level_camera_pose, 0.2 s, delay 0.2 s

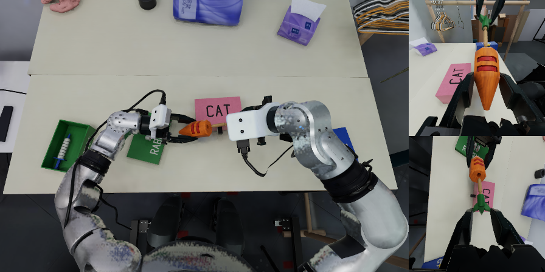R 105 476 170, -36 89 28, -15 -35 92, 30. L -10 554 173, 98 19 -5, -4 -3 -100, 40. Camera 691, 3 96 27, 100 -3 0
R526619293464589528485465592030 L497639293598519495496497400040

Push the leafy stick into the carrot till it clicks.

R522621293464589529483463591000 L497639293598519495496497400000
